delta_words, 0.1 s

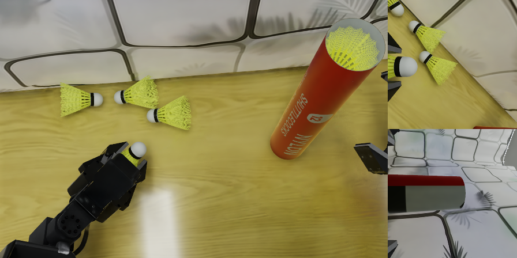R 229 567 221, -82 -43 38, 42 0 91, 107. L -111 771 196, 37 62 69, 71 29 -64, 37. Camera 844, 0 95 31, 100 0 0

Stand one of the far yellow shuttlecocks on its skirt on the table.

R right 0 tipaway 0 close 1 L right 8 down 2 near 13 tipaway 2 ccw 1 tipright 5 close 4
